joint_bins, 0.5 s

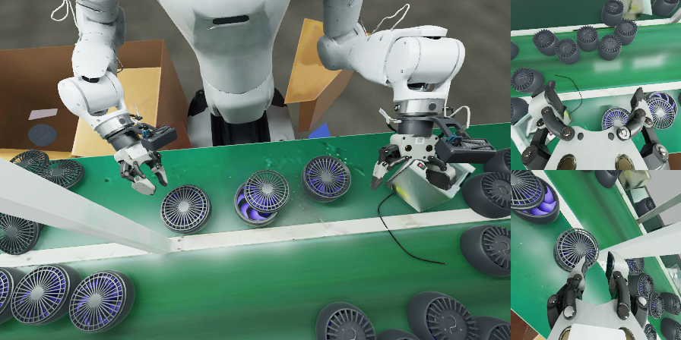R joints -120 -67 103 -139 -91 -39 31, 333 -213 190, 73 40 -56, 67 -58 46, 35. L joints 88 -78 -107 -131 64 -9 -72, 442 312 271, 81 -11 -58, -12 -99 1, 121. Camera 568 -9 724, -42 6 -90, 13 99 0

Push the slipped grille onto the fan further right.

148 168 71 127 75 134 119 71 129 151 107 127 97 131 121 255
